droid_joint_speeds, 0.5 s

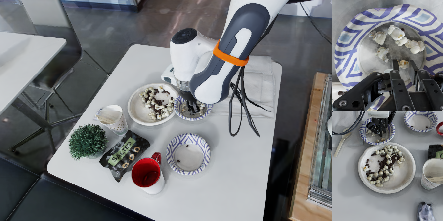R joints 17 27 -5 -132 5 159 -34, 506 99 19, 0 -1 -100, -68 73 -1, 21. Camera 288 506 686, 38 -45 -81, -87 -46 -16

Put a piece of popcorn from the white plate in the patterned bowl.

[0.00, 0.01, 0.00, 0.01, 0.00, 0.01, 0.00, 0.75]
